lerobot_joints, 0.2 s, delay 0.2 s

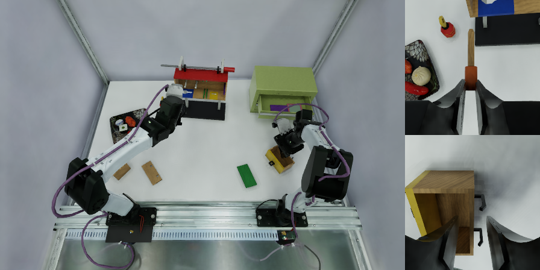R joints -14 89 55 -45 -11 -41, 271 -360 48, 23 13 -96, 49 -87 -1, 39. L joints -37 83 67 -21 -30 -12, 372 136 217, 87 -1 -50, -8 -99 -13, 14. Camera -174 2 951, 51 1 -86, 1 -100 -1
{"right_j1.pos": -13.7, "right_j2.pos": 89.5, "right_j3.pos": 54.7, "right_j4.pos": -45.0, "right_j5.pos": -10.9, "right_j6.pos": -41.3, "right_grip.pos": 44, "left_j1.pos": -36.6, "left_j2.pos": 82.8, "left_j3.pos": 67.1, "left_j4.pos": -20.5, "left_j5.pos": -30.2, "left_j6.pos": -11.6, "left_grip.pos": 16}

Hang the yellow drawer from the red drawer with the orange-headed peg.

{"right_j1.pos": -13.6, "right_j2.pos": 88.4, "right_j3.pos": 55.8, "right_j4.pos": -47.5, "right_j5.pos": -10.7, "right_j6.pos": -41.1, "right_grip.pos": 0, "left_j1.pos": -36.6, "left_j2.pos": 82.8, "left_j3.pos": 67.1, "left_j4.pos": -20.5, "left_j5.pos": -30.2, "left_j6.pos": -11.6, "left_grip.pos": 0}
